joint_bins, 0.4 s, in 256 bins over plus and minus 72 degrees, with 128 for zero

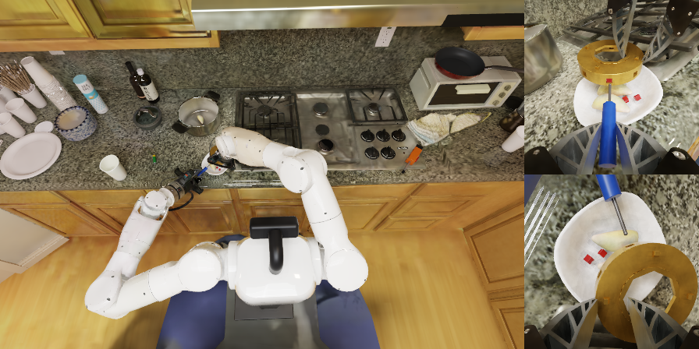R joints 34 -110 -47 -62 73 18 39, 511 201 55, 33 25 -91, 79 45 41, 28. L joints 153 -21 -139 -118 -48 12 -25, 446 304 46, 75 -44 -49, -61 -75 -26, 13. Camera -160 18 1092, 49 1 -87, 0 -100 -2

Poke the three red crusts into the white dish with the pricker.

128 128 128 128 127 128 128 0 128 128 128 128 128 128 128 0
